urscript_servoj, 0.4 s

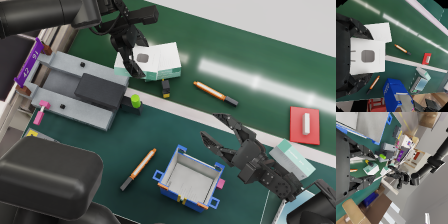R joints -34 -93 72 -105 -31 -49 16, 376 -223 266, 41 88 -22, 81 -25 52, 55. L joints 80 157 71 -73 71 45 -48, 512 19 178, -13 -50 -86, -94 -22 27, 98. Camera 51 -217 1200, 32 11 -94, 34 -94 0
servoj([-0.5877, -1.6251, 1.2566, -1.8351, -0.5418, -0.8583, 0.2726]) # right
rq_move(125) # right
servoj([1.3976, 2.7425, 1.2442, -1.2716, 1.2312, 0.7836, -0.8458]) # left
rq_move(24) # left

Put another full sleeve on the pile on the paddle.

servoj([-0.6141, -1.4082, 1.2255, -1.7577, -0.3368, -0.8815, 0.1637]) # right
rq_move(128) # right
servoj([1.3582, 2.7053, 1.2157, -1.3304, 1.2033, 0.7604, -0.9833]) # left
rq_move(35) # left
